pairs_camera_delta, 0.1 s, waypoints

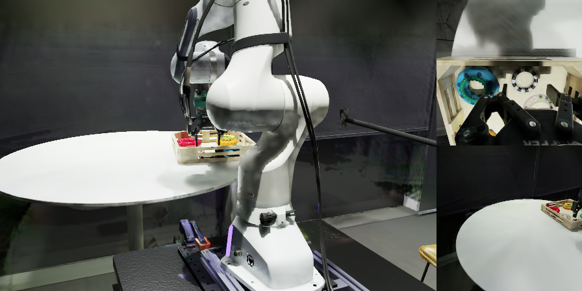R -37 -3 1331, 0 97 23, -98 5 -19, 74. Camera 359, 0 -97 -23

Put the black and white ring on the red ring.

position x=+0 y=+32 z=+8 rotation rx=+0.0 ry=+0.5 rz=+0.3
